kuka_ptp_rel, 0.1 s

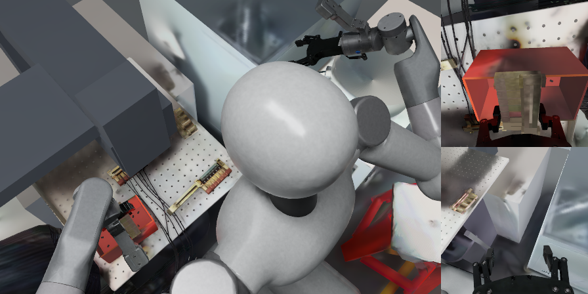R joints -55 29 80 -127 35 45 67, 250 -430 231, 76 29 -58, 35 -94 -1, 70. L joints -92 67 100 -125 25 -42 -67, 328 206 104, 17 -9 -98, 22 97 -5, 53. Camera -60 256 1085, 29 -34 -89, -76 -65 0

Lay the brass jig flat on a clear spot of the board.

L: PTP_REL {A1 -1.06, A2 0.17, A3 -0.36, A4 -0.18, A5 -1.77, A6 -0.34, A7 -1.06}
L: GRIP(40.5)
